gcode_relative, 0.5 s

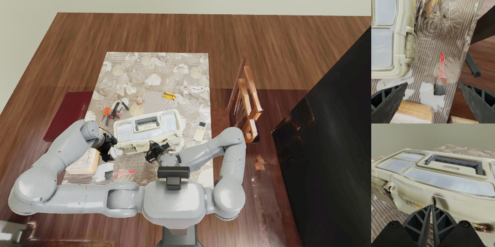R 347 157 175, 71 53 -47, 60 -80 0, 0. L 267 345 228, 5 -17 -98, -97 -26 0, 77. Camera -165 -40 1253, 52 0 -86, 1 -100 0

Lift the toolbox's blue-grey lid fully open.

T1 G91 G1 X0.9 Y2.2 Z-2.3 A0.1 B0.1 C0.6 S0.0
T2 G91 G1 X0.0 Y0.0 Z0.0 A0.0 B0.0 C0.0 S78.4
